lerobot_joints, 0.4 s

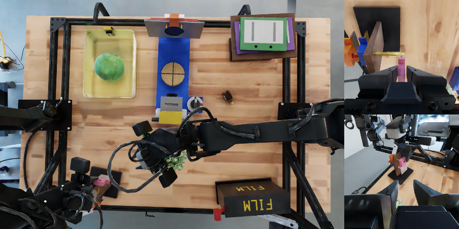R joints 7 114 88 -3 -21 -8, -134 102 202, -46 76 -46, 87 49 -7, 24. L joints -55 86 67 -60 -16 -44, -216 253 133, 1 -31 -95, 99 -16 7, 12. Camera -14 -5 737, 3 2 -100, 2 -100 -2
{"right_j1.pos": 7.5, "right_j2.pos": 114.3, "right_j3.pos": 88.3, "right_j4.pos": -3.4, "right_j5.pos": -21.1, "right_j6.pos": -7.7, "right_grip.pos": 30, "left_j1.pos": -55.3, "left_j2.pos": 86.5, "left_j3.pos": 66.7, "left_j4.pos": -60.2, "left_j5.pos": -16.4, "left_j6.pos": -44.3, "left_grip.pos": 15}

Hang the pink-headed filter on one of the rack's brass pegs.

{"right_j1.pos": 7.5, "right_j2.pos": 114.3, "right_j3.pos": 88.3, "right_j4.pos": -3.4, "right_j5.pos": -21.1, "right_j6.pos": -7.7, "right_grip.pos": 31, "left_j1.pos": -56.3, "left_j2.pos": 87.7, "left_j3.pos": 67.7, "left_j4.pos": -60.3, "left_j5.pos": -16.6, "left_j6.pos": -45.3, "left_grip.pos": 0}
